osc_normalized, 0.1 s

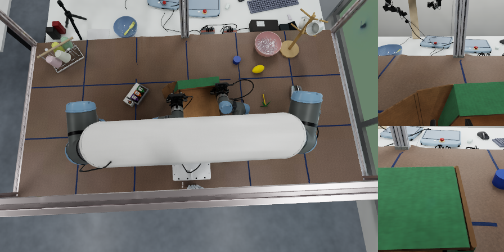R 497 -215 96, 73 2 -68, 3 -100 0, 10. L 440 78 185, 87 2 -50, 2 -100 -1, 41. Camera -148 13 1628, 24 0 -97, -5 -100 -1

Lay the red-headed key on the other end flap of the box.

[0.000, 0.000, 0.000, 0.000, 0.000, 0.000, 1.00, -0.002, 0.068, 0.045, 0.007, 0.018, -0.006, 0.08]
